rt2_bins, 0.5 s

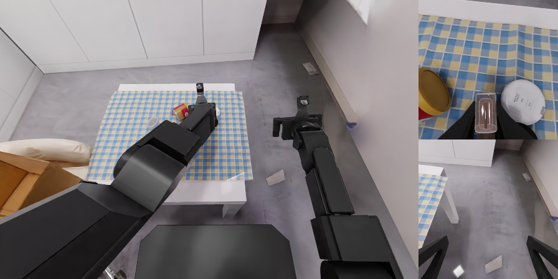R 605 -263 120, 84 -8 -54, 0 -99 14, 99. L 709 53 29, 62 7 -78, 12 -99 0, 24. Base. Camera 220 25 647, 50 0 -87, 0 -100 0

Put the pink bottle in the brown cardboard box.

0 128 128 128 128 128 128 0 119 143 196 127 132 119 212 128 128 128
